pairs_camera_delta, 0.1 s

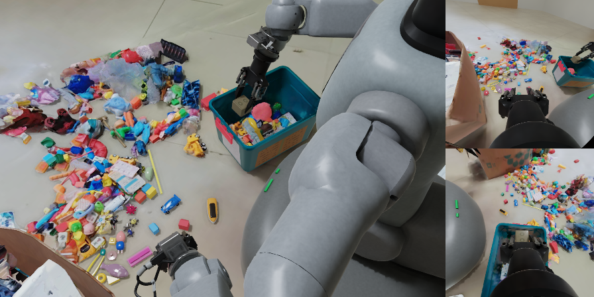R 57 -131 1276, -35 73 59, -63 -65 43, 46. L -132 216 992, -33 -6 94, 81 -53 25, 37. Camera 1202, 0 -58 -82

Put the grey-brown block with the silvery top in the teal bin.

R: position x=+12 y=+26 z=+57 rotation rx=+1.1 ry=+6.5 rz=+3.2 grip=-46 | L: position x=+0 y=+0 z=+0 rotation rx=-0.1 ry=-0.1 rz=+0.0 grip=+1
